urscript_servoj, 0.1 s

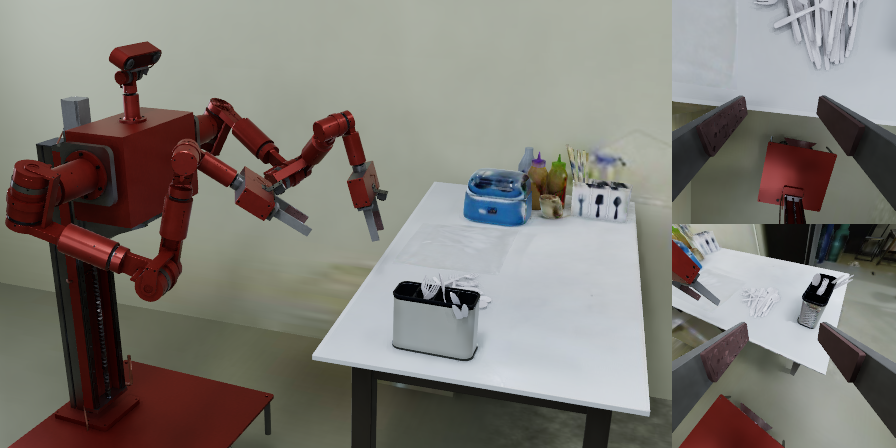R joints 160 -103 -95 -97 15 113 -3, 567 -98 259, 70 41 -58, 50 -87 0, 72. L joints -152 -108 117 -67 -6 117 -45, 626 229 137, 27 5 -96, 20 -98 0, 71. Torso joints 520. Base. Camera 1285 -1614 870, -36 87 -34, 92 39 0
servoj([2.7850, -1.7927, -1.6666, -1.6907, 0.2570, 1.9689, -0.0506]) # right
rq_move(60) # right
servoj([-2.6507, -1.8796, 2.0427, -1.1736, -0.1062, 2.0423, -0.7801]) # left
rq_move(61) # left
set_torso([0.520])
set_base([0.000, 0.000, 0.0000])

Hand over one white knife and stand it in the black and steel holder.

rq_move(62) # right
rq_move(65) # left
set_base([0.010, 0.000, 0.0000])
